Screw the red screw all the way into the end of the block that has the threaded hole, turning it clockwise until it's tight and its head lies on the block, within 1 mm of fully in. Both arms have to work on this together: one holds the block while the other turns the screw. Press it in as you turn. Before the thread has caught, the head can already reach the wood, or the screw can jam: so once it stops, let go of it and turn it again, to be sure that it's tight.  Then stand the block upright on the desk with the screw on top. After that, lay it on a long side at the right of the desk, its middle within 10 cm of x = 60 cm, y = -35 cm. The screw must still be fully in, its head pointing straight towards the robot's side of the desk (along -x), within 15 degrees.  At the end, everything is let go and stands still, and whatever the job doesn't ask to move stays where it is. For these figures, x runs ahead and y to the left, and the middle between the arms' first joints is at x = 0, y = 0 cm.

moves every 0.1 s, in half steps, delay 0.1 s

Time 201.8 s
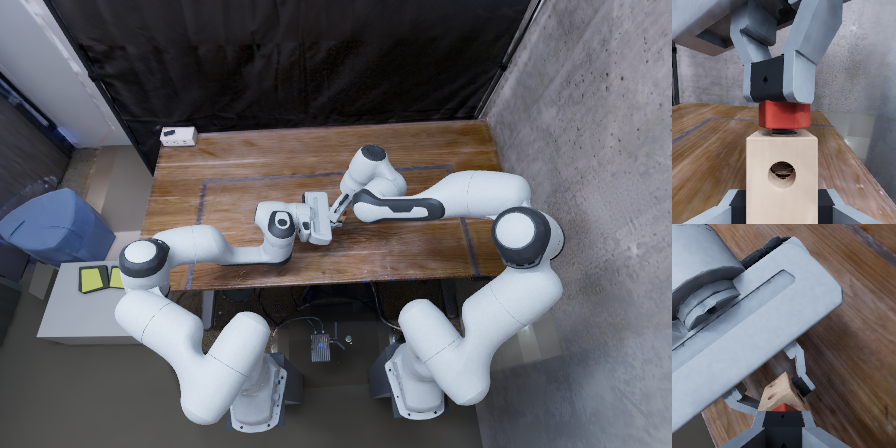C562 R504759401471596495555521581000e600665330 L505773399596527507510493401029e376717327

R507554446469574487500 L511474491
R507554446469574487500 L511474493
R505552446469574487500 L511474493
R505552446471574487500 L511474493
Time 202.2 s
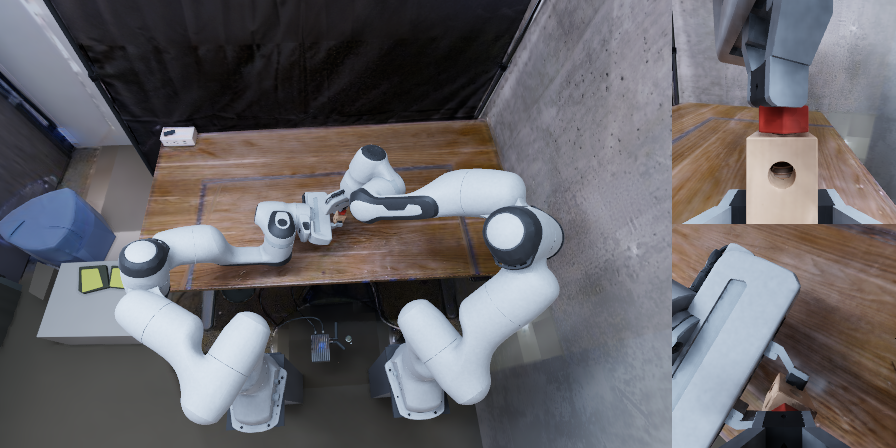C562 R504759401472596495581527552000e595660329 L505773399596527507510493401029e376717327

R505550444471576487500 L511474493
R503550444471576487500 L511474493
R503550442469576489500 L511474493
R503550442469576489500e453470486 L511474493
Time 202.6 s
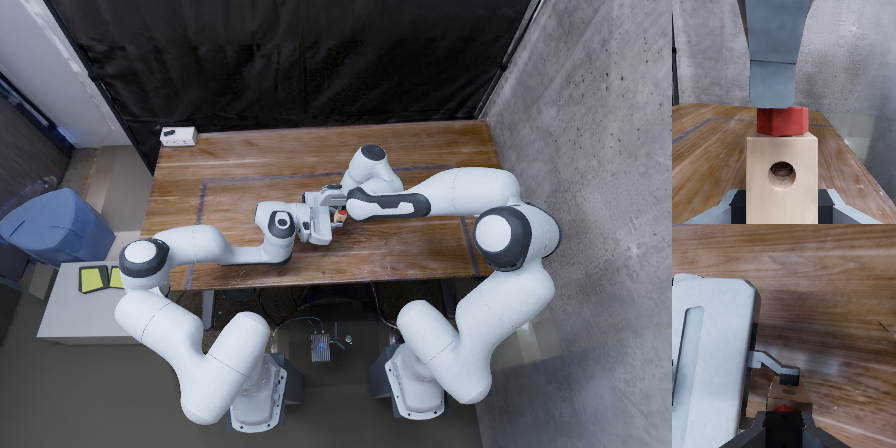C562 R504759402473596495595528516000e590656327 L505773399596527507510493401029e376717327

R502550440469578491500 L511474493
R500550440469578491500 L511476493
R500550440469578491500 L511476493
R498550438469578491500 L511476493
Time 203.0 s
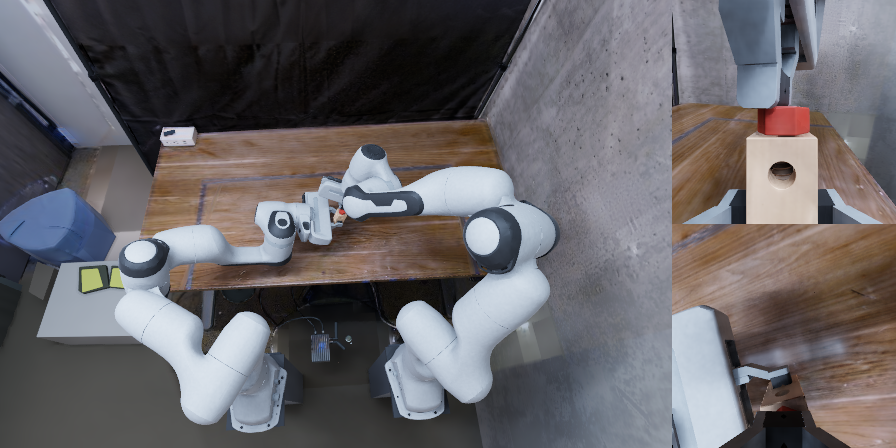C562 R505759402473596495594525476000e585653325 L505773399596527507510493401029e376717327

R496548437471578491500 L511476493
R496548437471578491500 L511476493
R494548435471578491500 L511476493
R492548435476556494500 L511476493
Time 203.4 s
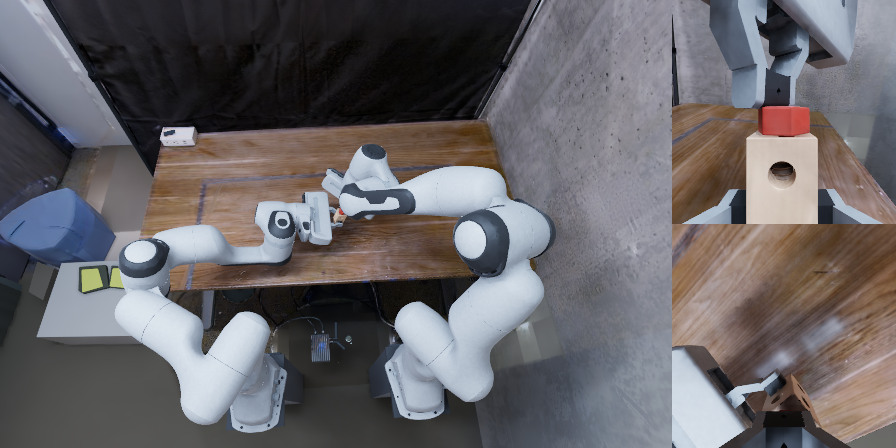C562 R506759402474596495578518440000e580650324 L505773399596527507510493401029e376717327

R490548435482534496500 L511476493
R488548435486518499500 L511478493
R488548435486510501500 L509478493
R488550435486508503500 L509478493
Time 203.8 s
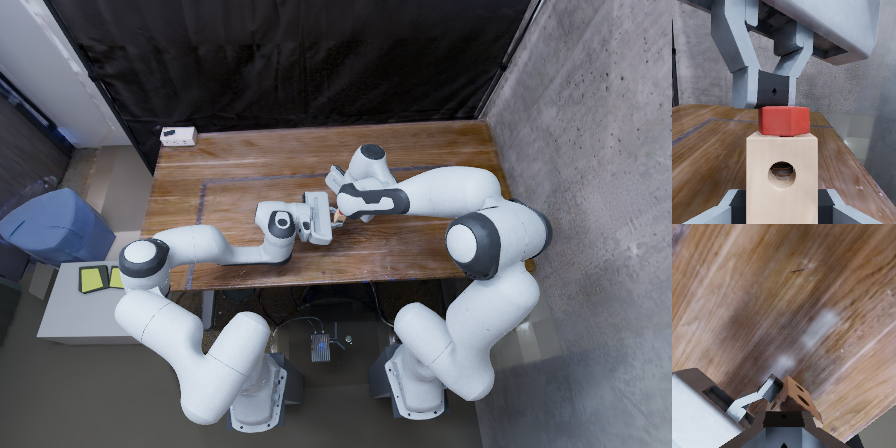C562 R506759403476597496568514428000e576648322 L505772399596527507509493401029e376717327

R486550434486506503500 L509480493
R486550434488506503500 L509480493
R486550434488504503500 L509480493
R493532441488504503500 L509480493
R499514448488504503500 L509480493
R499516448488504503500 L509480493
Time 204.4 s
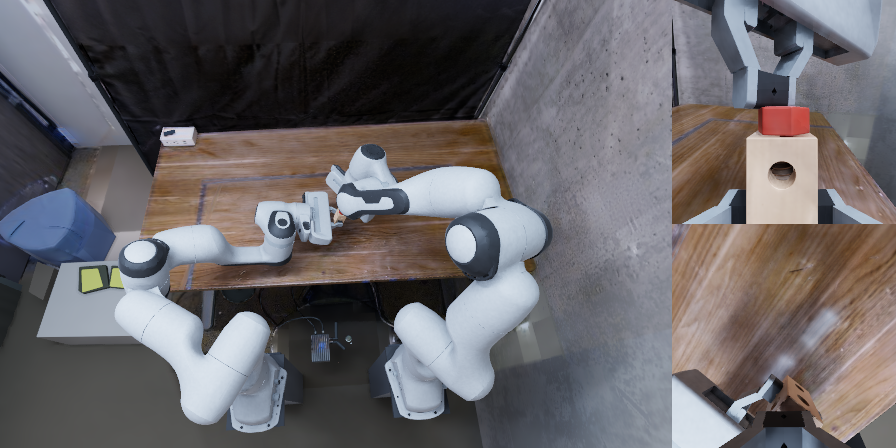C562 R506759403475597496566514426000e576648322 L505772399596527507509494401029e376717327

R499520446488502501500 L509484493
R497526445488500501540 L507490491
R497530443486500501540 L507494489
R499534444486500501534 L503496494
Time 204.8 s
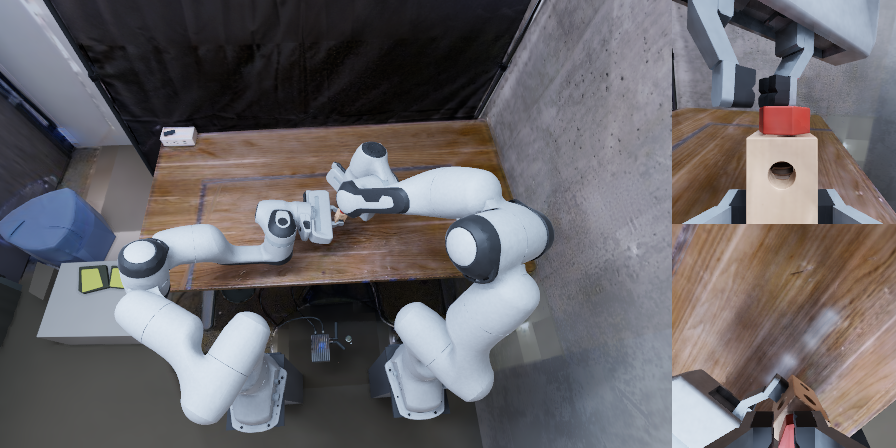C562 R506756403475597497565515426022e576647320 L507770398596526506508494400029e376717327

R506540440486500499513 L493498507
R508542438484500499500 L491500515
R508542438484500499500 L491500515
R508542438484500499500 L491500515
R508544438484500499500 L491500513
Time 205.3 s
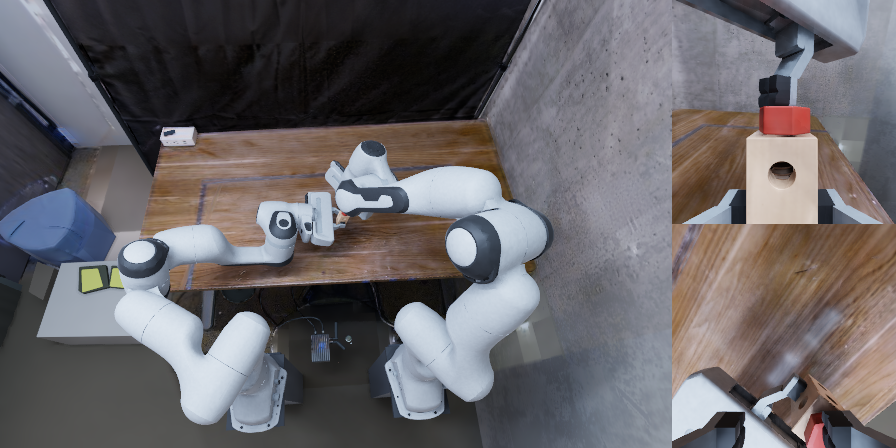C562 R505756404474597498565516426043e575647320 L507769396597526505507494400029e376717327

R508544436484500499500 L491502511
R510546437492470501500 L493502511
R510546437500440502500 L493502511
R512546437510402505500 L493504509
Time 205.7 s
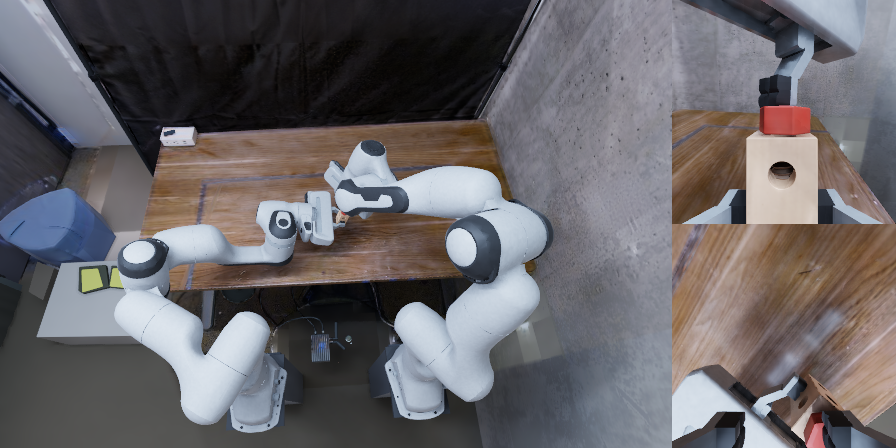C562 R505755404474597498570517430043e576647321 L507769397597525506507494400029e376717327

R516548437516378505500 L493504507
R522550440519364508500 L496504504
R525550444519360508500 L498504500
R527550448521356510500 L500504498
